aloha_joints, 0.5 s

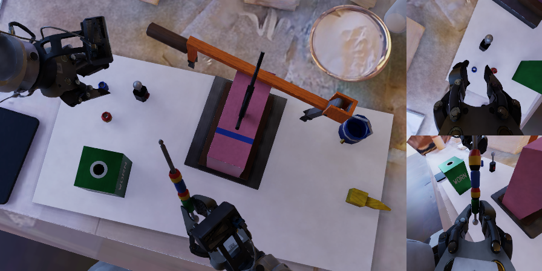R joints -19 -50 -38 -116 -20 25 -24, 249 61 72, 38 87 -31, 87 -45 -19, 16. L joints 55 -16 -38 -103 32 -28 -31, 394 285 72, 32 -48 -82, -83 -56 0, 32. Camera 222 25 864, 18 7 -98, 36 -93 0
[0.953, -0.287, -0.658, -1.790, 0.551, -0.484, -0.535, 0.27, -0.334, -0.881, -0.666, -2.025, -0.350, 0.432, -0.421, 0.14]

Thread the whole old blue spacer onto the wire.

[1.013, -0.335, -0.716, -1.729, 0.608, -0.527, -0.517, 0.28, -0.334, -0.881, -0.666, -2.025, -0.350, 0.432, -0.421, 0.00]
